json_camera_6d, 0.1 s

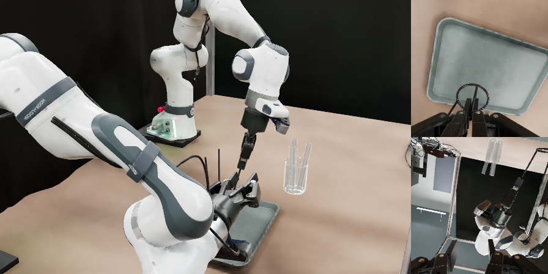R 89 95 1023, 47 -47 75, -84 2 54, 45. L 108 81 1324, -25 93 28, -12 26 -96, 6. Camera 767, 0 -92 -38
{"right": {"position": [0.089, 0.095, 1.023], "rotation": [0.271, 0.882, 0.386, -0.841, 0.022, 0.540], "gripper": 0.045}, "left": {"position": [0.108, 0.081, 1.324], "rotation": [0.961, 0.272, -0.048, -0.122, 0.261, -0.958], "gripper": 0.006}}

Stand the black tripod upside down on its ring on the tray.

{"right": {"position": [0.090, 0.096, 1.023], "rotation": [0.273, 0.881, 0.386, -0.839, 0.022, 0.543], "gripper": 0.044}, "left": {"position": [0.114, 0.108, 1.334], "rotation": [0.968, 0.247, -0.050, -0.142, 0.368, -0.919], "gripper": 0.000}}
